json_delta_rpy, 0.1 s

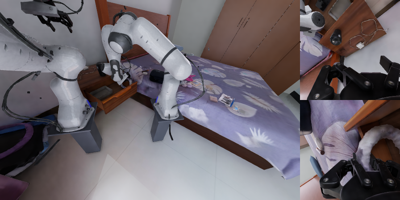R 503 -58 -40, 42 -68 -59, -5 64 -77, 37. L 350 365 397, 48 -2 -87, 0 100 -2, 88. Camera -507 3 538, 71 -25 -65, -22 -97 12

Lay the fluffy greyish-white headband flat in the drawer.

{"right": {"position": {"x": -2.3, "y": 1.9, "z": 0.1}, "rotation": {"roll": 2.2, "pitch": 0.1, "yaw": -0.8}, "grip": 0.00}}
